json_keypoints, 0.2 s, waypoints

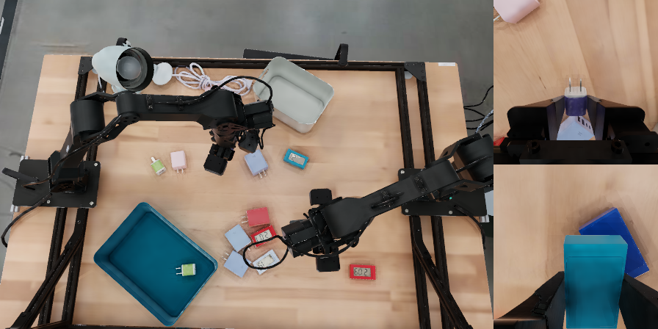R -124 -174 54, 0 0 -100, 100 7 0, 33. L 95 60 52, 0 0 -100, 94 -33 1, 26. Camera -229 -3 999, 28 1 -96, 2 -100 -1
{"right": {"points": [-123.8, -173.6, 173.9, -150.6, -175.6, 54.0, -97.4, -171.7, 53.9]}, "left": {"points": [94.0, 60.0, 171.7, 116.4, 51.9, 51.8, 72.8, 67.2, 51.5]}}

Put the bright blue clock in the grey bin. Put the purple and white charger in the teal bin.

{"right": {"points": [-90.3, -170.7, 184.3, -114.2, -171.5, 64.4, -66.8, -170.1, 64.3]}, "left": {"points": [72.6, 78.5, 185.5, 90.9, 71.3, 65.5, 54.0, 85.3, 65.5]}}
